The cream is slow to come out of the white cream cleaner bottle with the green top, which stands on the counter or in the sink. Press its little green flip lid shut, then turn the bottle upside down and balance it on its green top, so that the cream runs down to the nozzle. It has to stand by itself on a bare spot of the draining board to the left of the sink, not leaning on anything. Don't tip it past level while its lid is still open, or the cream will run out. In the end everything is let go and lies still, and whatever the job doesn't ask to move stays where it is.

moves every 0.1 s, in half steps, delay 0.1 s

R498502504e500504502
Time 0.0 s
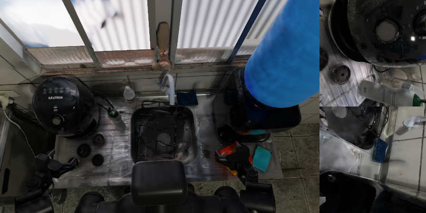C569 R576762303474556578594499533107e577734178 L389763294528556578594500467107e413734176

R491508516504500506500e498512510
R481514531508500510500e493526520
R468522547511500517500e491538530
R451528562515498521500e486548541
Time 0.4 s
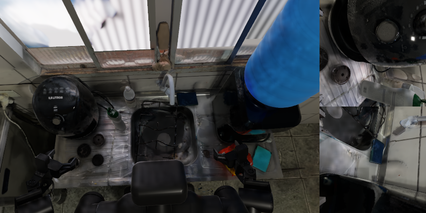C569 R573765309470551581594503533107e576738182 L389763294528556578594500467107e413734176

R433534573515496523500e484554551
R410534582515494525500e481558563
R386530589517492525500e477560571
R360526590517488525500e474558579
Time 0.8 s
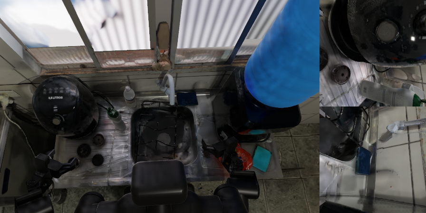C569 R556772325461536585592514537107e572749193 L389763294528556578594500467107e413734176

R334520585517482523500e474554587
R316510576519476519500e472548591
R299500563519474517500e472542595
R292492547517472513500e472534595
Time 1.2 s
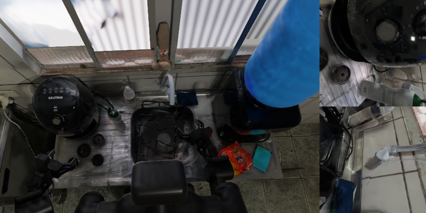C569 R521776340445518582583521551107e567758210 L389763294528556578594500467107e413734176

R289486524520468509500e472526593
R297482507522468505500e474520589
R310484487520470499500e476512583
R331486474520470497500e478506577
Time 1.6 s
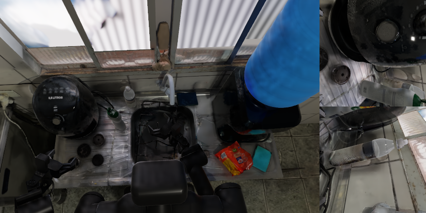C569 R480774342429506570570514570107e561763228 L389763294528556578594500467107e413734176

R353488465518472497500e481502569
R381496465516476495500e485500557
R408498464516480495500e488498547
R437500473512486495500e490498534
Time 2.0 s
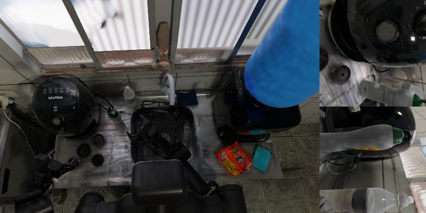C569 R455772335418500557557503582107e558763239 L389763294528556578594500467107e413734176

R463500482506492496500e495498520
R484498495e498500510
R496500498
hold
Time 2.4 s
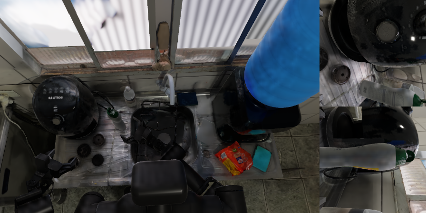C569 R450773332416500554554500584107e557763242 L389763294528556578594500467107e413734176

hold
hold
R490502506500498500460 L500500500500500500460
R479506511500498500460 L500500500500500500460
R473504513500500500463 L500500500500500500460
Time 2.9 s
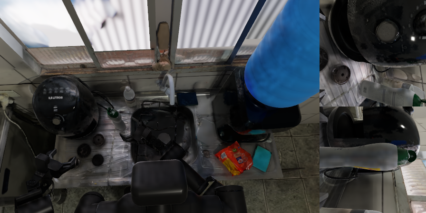C569 R449773334416500554554500584079e557762245 L389763294528556578594500467078e413734176

R471504513500500500482e500492548 L500500500500500500460
R473504515502500500494e505490556 L500500500500500500460
R475506515 L500500500500500500460e490486494
R473504515 L500500500500500500463e488484493
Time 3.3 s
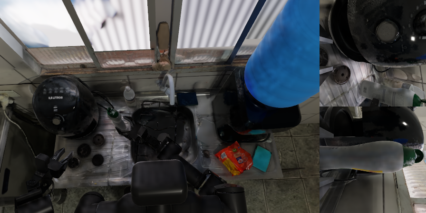C569 R444775336416500554554500584062e555761252 L389763295528555579594500467024e412734176

R473502515e490488540 L498502498498500500477
R477500515e496486546 L500500500500500500493
R479504513
R481504511
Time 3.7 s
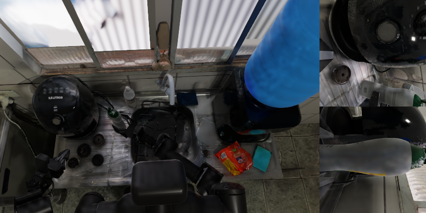C569 R439775339416500554554500584062e553759258 L389763294528556578594500467000e412733176

R486500505
R490498504e505488530
R490500506e506486536 Le490486494
R494502504502498498460 Le490486494
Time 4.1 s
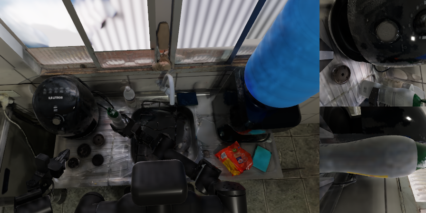C569 R437776341416500554554500584062e551758262 L389763295528555579594500467000e411732175

R498500502500498500460
R498500500500500500460
R500500500500500500462
R500500500500500500463
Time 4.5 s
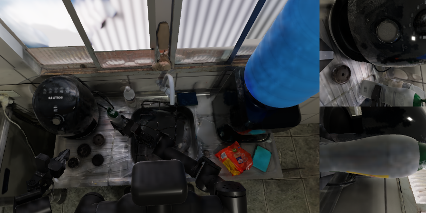C569 R436776341416500554554500584038e551757264 L389763294528556578594500467000e410731175

R500500500500500500464
hold
R500494500
R500488500
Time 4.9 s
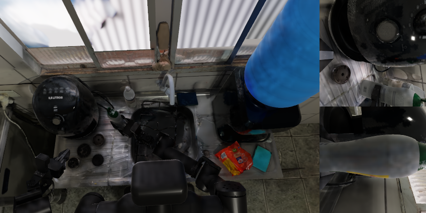C569 R436776341416500554554500584037e552757264 L389763294528556578594500467000e410731175

R500484500
R498482500e513492521
R496480498e513490525
R494476498
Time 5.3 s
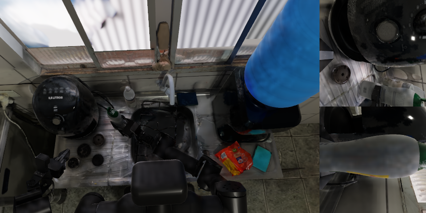C569 R437776340416502554554501584037e553757265 L389763294528556578594500467000e410731175

R494474498
R494478498
R496478498 Le492490496
R496478498e511490521 Le492488496
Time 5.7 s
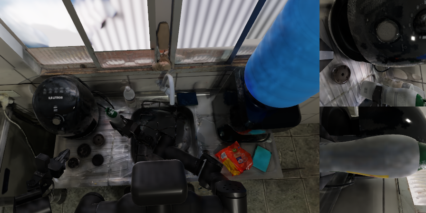C569 R436774340416501554554500584037e555756267 L389763295528556578594500467000e410730175

R496478498e511488525
R494476498
R494476498
R496480500
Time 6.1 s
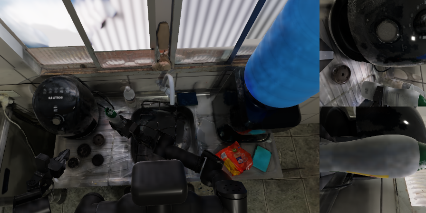C569 R435772339416501554554500584037e556755270 L389763294528556578594500467000e409729174

R496480500
R496480500e505490516
R498484500e505490516
R498484500
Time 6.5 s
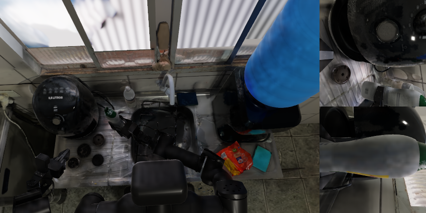C569 R435771338416502554554501584037e557754271 L389763294528556578594500467000e409729174

R498484502
R498484502
R498484502
R498490502
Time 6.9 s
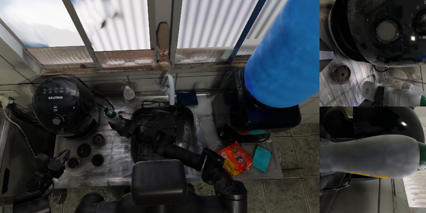C569 R435770338416501554554500584037e557754271 L389763294528556578594500467000e409729174

R500494502
R500496502
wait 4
R494496492e498500498
R481488471500504500490e496502496
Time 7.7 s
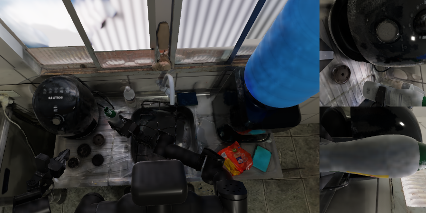C569 R435769339416500554554500584037e557754271 L389763294528556578594500467000e409729174

R465480440500508498490e490506490
R454470408500508498490e487510483
R457462394498510500490e487510481
R467458390498512500490e487510481
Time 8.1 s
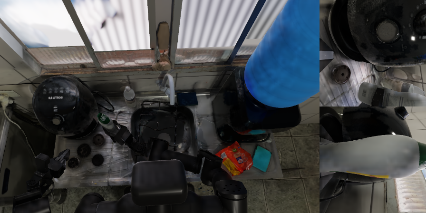C569 R428762325422501562562500578037e555755269 L389763294528556578594500467000e409729174

R477456397500510500490e487510481
R486462413502506502490e491508484
R495478444500504500490e495506488
R497496474e498502494
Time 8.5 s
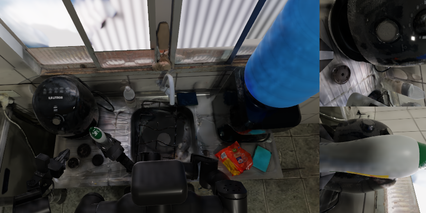C569 R426755311426500567567500574037e553756267 L389763294528556578594500467000e409729174

R498502490
R500506496
R500506496
R500506496
R500504496
R500504498
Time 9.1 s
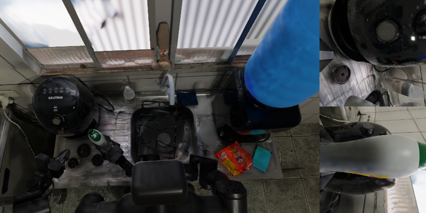C569 R425754309426501568568500574037e553756266 L389763294528556578594500467000e409729174

hold
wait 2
L515482521506506494500e493510512
L557432567525522479500e474532543
L603364607544542466500e452552584
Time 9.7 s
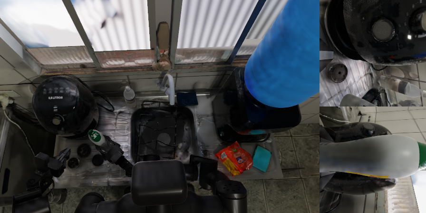C569 R426755308426501568568500574037e553756266 L394758300537548580592495460000e406732180

L625308610556558462500e439556615
L618284581558562467500e436546625
L592306542549552476500e447526612
L555370517533534487500e467512575
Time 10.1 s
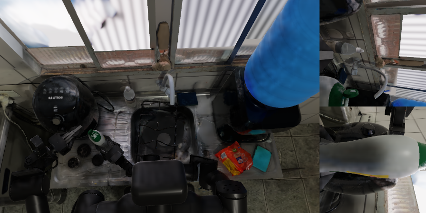C569 R426755308426501568568500574036e553756266 L418718315575505566566496425000e396740197

L522446505514514497500e486504535
L504486502
hold
hold
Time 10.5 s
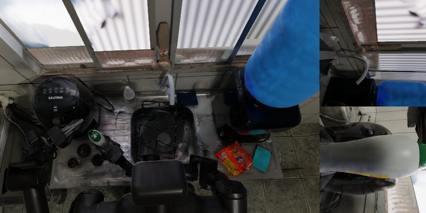C569 R426755308426501568568500574036e553756266 L421712316579500561561500421000e393741204

hold
L510500490
L517500483
L521502479
L519502479
L519502477
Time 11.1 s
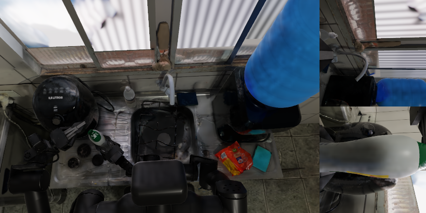C569 R426755308426501568568500574036e553756266 L425711312579500561561500421000e396741201

L519502479
L519504481
L519504483
L517508485
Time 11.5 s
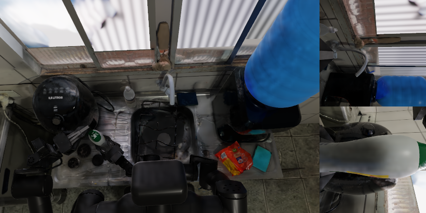C569 R426755308426501568568500574036e553756266 L428711309579500561561500421000e399742198

L517512485
L510510490
L508512492
L510514492
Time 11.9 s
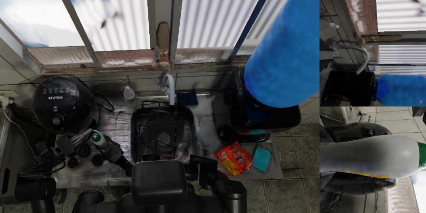C569 R426755308426501568568500574036e553756266 L431713306579500561561500421000e402742194

L510510492
L508510492
L506512494
L504514496
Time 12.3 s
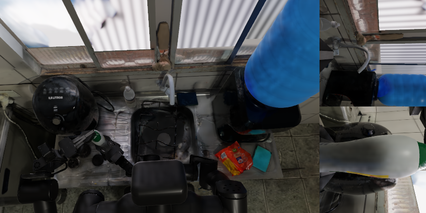C569 R426755308426501568568500574036e553756266 L432715305579500561561500421000e403742193

L504514498
L502512498
L500506498
L500506500
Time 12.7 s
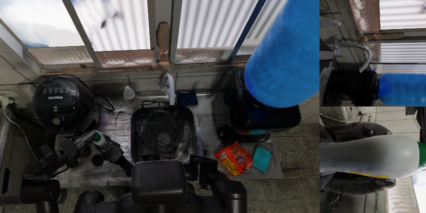C569 R426755308426501568568500574036e553756266 L433716305579500561561501421000e405743192

L500504500
L500504500
L498492498
L494480496
L494472496
L496474498
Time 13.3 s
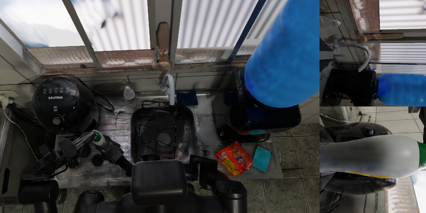C569 R426755308426501568568500574036e553756266 L432714304579500561561499421000e404742192

L498484500
L498494500
L500496500
hold
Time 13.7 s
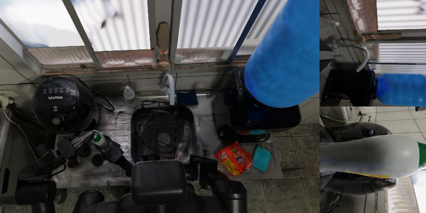C569 R426755308426501568568500574036e553756266 L431712304579500561561500421000e403741192

L472512499498496502500e502494490
L405548486494484508500e508478462
L330590454485472515500e515456433
L298614415475468521500e520440419
L317606392471472523500e517436427
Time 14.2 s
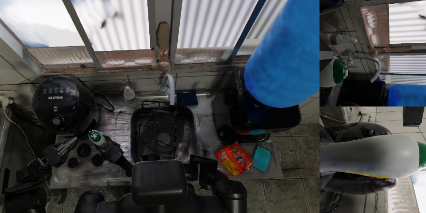C569 R426755308426501568568500574036e553756266 L403727295569514571572501431000e405735183

L380570410479482517500e512452451
L450528458490492508500e505476478
L490506490
hold
